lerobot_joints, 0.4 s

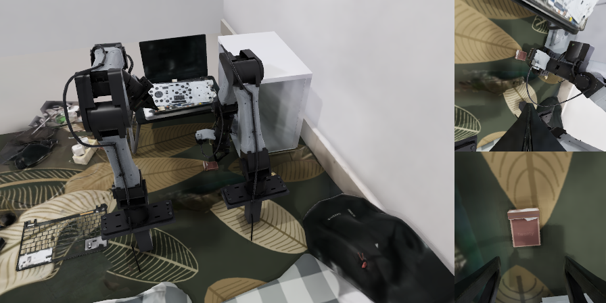R joints 1 117 50 -20 -12 -79, 303 -143 71, 5 21 -98, 99 -17 2, 69. L joints -5 84 75 -69 32 -24, 281 72 351, 13 -55 -83, 23 -79 56, 0. Camera -610 113 942, 70 -23 -67, -30 -95 1
{"right_j1.pos": 1.3, "right_j2.pos": 116.9, "right_j3.pos": 49.8, "right_j4.pos": -19.6, "right_j5.pos": -11.7, "right_j6.pos": -78.6, "right_grip.pos": 70, "left_j1.pos": -4.8, "left_j2.pos": 83.8, "left_j3.pos": 75.5, "left_j4.pos": -69.3, "left_j5.pos": 32.5, "left_j6.pos": -23.8, "left_grip.pos": 0}

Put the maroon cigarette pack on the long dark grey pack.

{"right_j1.pos": 1.1, "right_j2.pos": 119.5, "right_j3.pos": 50.1, "right_j4.pos": -19.2, "right_j5.pos": -13.8, "right_j6.pos": -82.0, "right_grip.pos": 71, "left_j1.pos": -4.8, "left_j2.pos": 83.8, "left_j3.pos": 75.5, "left_j4.pos": -69.3, "left_j5.pos": 32.5, "left_j6.pos": -23.8, "left_grip.pos": 0}
